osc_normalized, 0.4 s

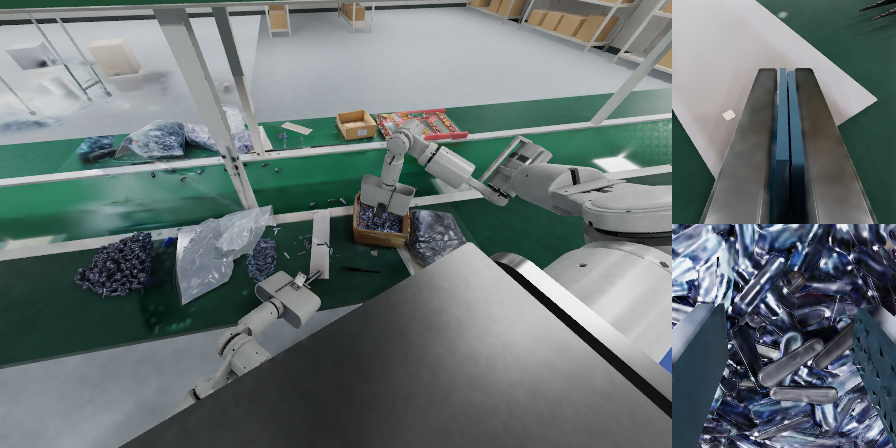R 440 -425 42, 0 0 -100, 81 58 1, 41. L 377 -138 15, 38 -80 -47, -91 -42 -1, 0. Base. Head -28 52. Camera 54 -29 689, 55 -31 -78, -49 -87 0

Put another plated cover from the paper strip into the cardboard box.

[0.009, 0.042, 0.327, -0.008, 0.010, -0.356, 0.11, 0.002, 0.001, -0.001, 0.000, 0.000, 0.000, 1.00, 0.000, 0.000, 0.000, 0.000, 0.000]
